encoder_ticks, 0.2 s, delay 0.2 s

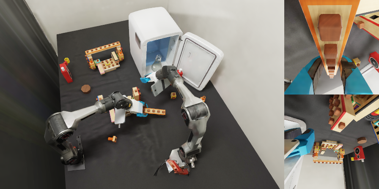R joints -1 101 -85 17 49 -72, 472 -93 124, 41 37 -83, -63 77 4, 21. L joints 17 98 -76 -3 46 -2, 240 -91 111, 23 -40 -89, 96 -8 28, 29. Camera -191 -45 1030, 51 -3 -86, -3 -100 1
2041,3203,1077,2246,2602,1227,21,2236,3160,1180,2019,2577,2022,29

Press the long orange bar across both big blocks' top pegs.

1978,3306,1050,2414,2621,1065,20,2502,3062,1159,1833,2753,2419,0
